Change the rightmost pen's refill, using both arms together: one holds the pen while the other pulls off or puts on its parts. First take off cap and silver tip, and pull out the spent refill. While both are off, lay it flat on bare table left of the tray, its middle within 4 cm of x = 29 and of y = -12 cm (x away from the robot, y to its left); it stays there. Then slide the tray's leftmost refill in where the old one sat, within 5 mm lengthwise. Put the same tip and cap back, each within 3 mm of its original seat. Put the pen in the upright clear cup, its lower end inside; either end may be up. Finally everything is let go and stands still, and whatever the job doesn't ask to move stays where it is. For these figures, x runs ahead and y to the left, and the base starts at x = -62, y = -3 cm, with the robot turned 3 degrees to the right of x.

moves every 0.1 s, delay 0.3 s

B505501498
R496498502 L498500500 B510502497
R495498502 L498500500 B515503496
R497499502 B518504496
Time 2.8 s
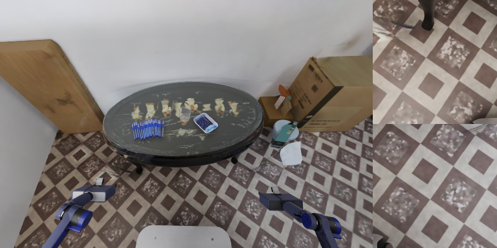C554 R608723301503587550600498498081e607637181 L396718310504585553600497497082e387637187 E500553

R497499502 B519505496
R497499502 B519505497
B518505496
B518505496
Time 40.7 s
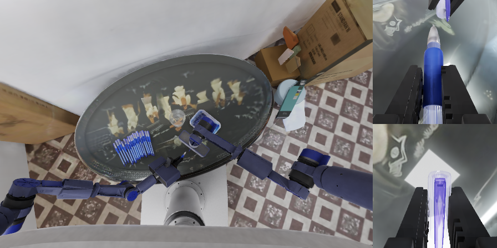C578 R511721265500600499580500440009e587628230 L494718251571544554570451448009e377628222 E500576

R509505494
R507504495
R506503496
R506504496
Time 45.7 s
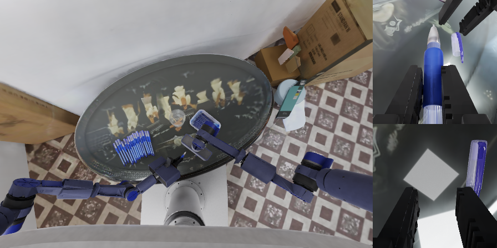C578 R511722262500600499580499439019e588628228 L494718251571544554570451448009e377628222 E500576

R490497502
R492498498
R493499495
R494500494
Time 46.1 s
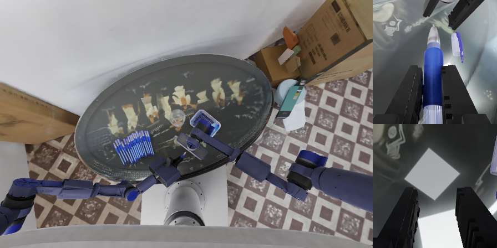C578 R506720263500600499580499440019e584628229 L494718251571544554570451448009e377628222 E500576

R494500495
R497500497
R497500497
R497500496
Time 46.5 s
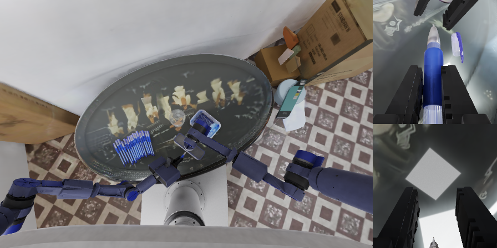C578 R504720262500600499579499439019e582627229 L494718251571544554570451448009e377628222 E500576

R497500495
R497500496
R497500496
R497500497
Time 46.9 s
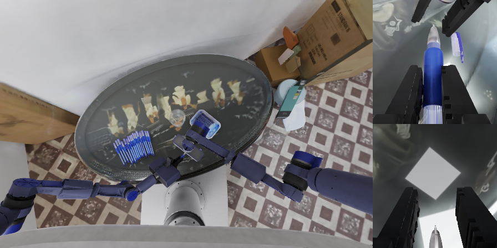C578 R502720261500600499579499439019e581627228 L494718251571544554570451448009e377628222 E500576

R498500497
R498499497
R498500497
R498500498
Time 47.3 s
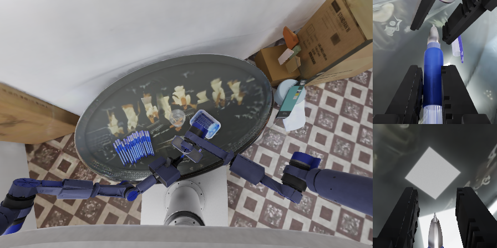C578 R501720259500600499579499439019e580627228 L494718251571544554570451448009e377628222 E500576

R498500498
R499500498
R499500498
R498500498
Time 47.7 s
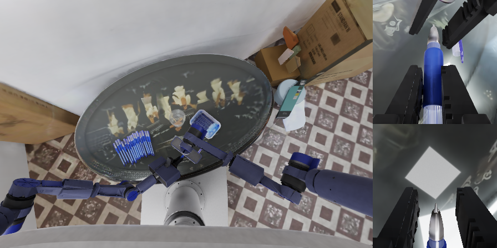C578 R500720258500600499579499439019e579627227 L494718251571544554570451448009e377628222 E500576

R498500498
R499500498
R499500498
R499500498
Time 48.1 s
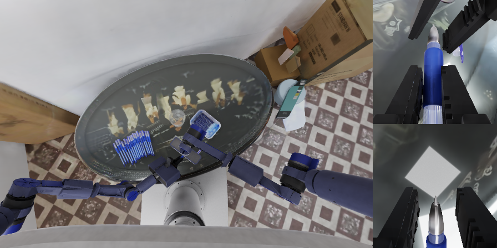C578 R500720258500600499579499439019e579627227 L494718251571544554570451448009e377628222 E500576

R498500498
hold
hold
hold
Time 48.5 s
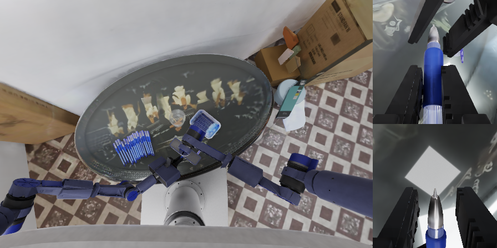C578 R499720257500600499579499439019e578627227 L494718251571544554570451448009e377628222 E500576

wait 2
R500500500500500500480
R500500500500500500480
R500500500500500500491
R500500500500500500494
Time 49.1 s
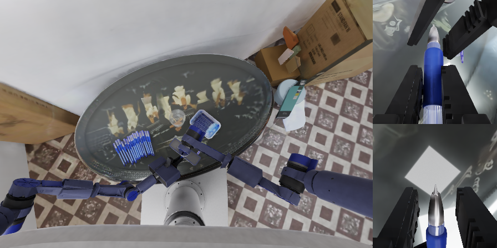C578 R499720257500600499579499439008e578627227 L494718251572544554570451448009e377628222 E500576

R500500500500500500494
R500500500500500500494
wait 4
R502499504
R505499509
R507499511
R508499512
R506500508
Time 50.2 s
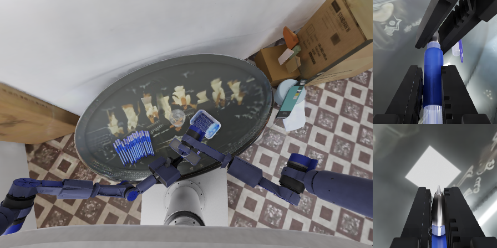C578 R499719257500600499580499440006e579627227 L494718251572544554570451448009e377628222 E500576

R506502507
R506503509
R505503507
R502504505
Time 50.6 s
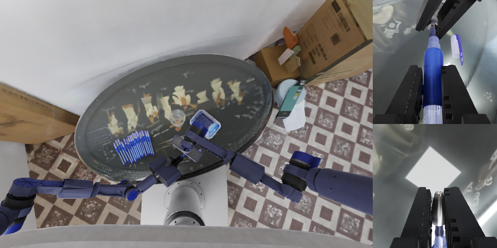C578 R502719261500600499580499439006e580627229 L494718251572544554570451448009e378628223 E500576

R500505505
R499507504
R500507503
R500507502
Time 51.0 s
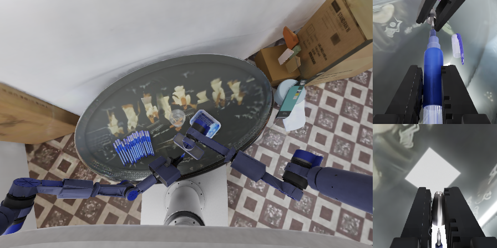C578 R504722264501600499579499439006e580627230 L494718251571545554570451448009e378628223 E500576

R500507502
R500506502
R500505502
R500504502
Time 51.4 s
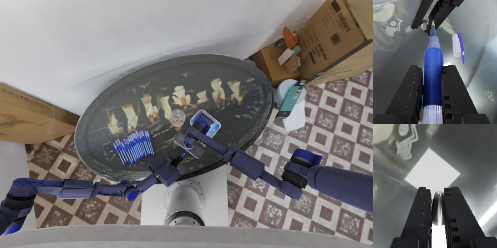C578 R504725264501600499579499439006e580626231 L494718251571545554570451448009e378628223 E500576

R500504502
R500504502
R501503501
hold
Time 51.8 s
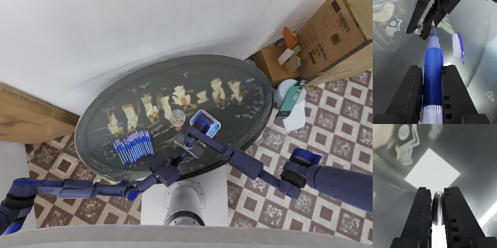C578 R504727265501600499579499439006e579626231 L494718251571545554570451448009e378628223 E500576

R500502501
R500503501
R500502500
R500502500
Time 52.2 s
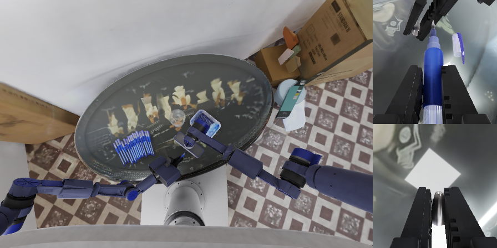C578 R504728265501600499579499439006e578626231 L494718251571545554570451448009e378628223 E500576

R500502500
R500503500
R500502501
R500501500
